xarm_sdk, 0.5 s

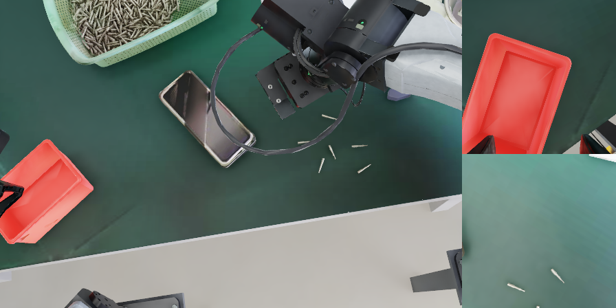R 297 -40 161, 34 14 -93, 38 -93 0, 98. L 206 392 193, 34 -23 -91, -59 -81 -1, 46. Camera -3 20 839, 29 9 -95, -14 -98 -13
right.set_servo_cartesian([297.0, -39.8, 161.1, -179.9, -21.5, 22.1])
right.set_gripper_position(850)
left.set_servo_cartesian([206.2, 392.3, 193.4, -179.4, -24.2, -36.3])
left.set_gripper_position(398)

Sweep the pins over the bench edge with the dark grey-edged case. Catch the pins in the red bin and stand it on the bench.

right.set_servo_cartesian([309.1, 30.5, 141.4, -180.1, -22.8, 26.2])
left.set_servo_cartesian([197.2, 397.8, 170.3, -178.2, -26.0, -46.5])
left.set_gripper_position(397)
